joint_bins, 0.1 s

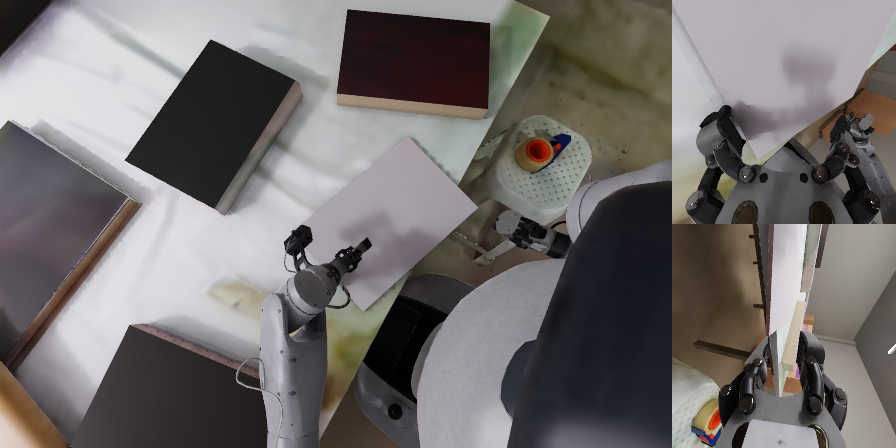R joints -159 -102 119 -102 -152 48 -49, 32 -320 54, 97 7 -25, 25 2 97, 38. L joints 49 -72 -28 -94 12 30 -63, 289 -77 41, -13 -57 -81, -29 -76 58, 121. Camera 260 33 877, 11 -19 -97, -86 -51 0

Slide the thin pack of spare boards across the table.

128 128 128 128 128 128 128 81 128 128 128 128 128 128 128 255
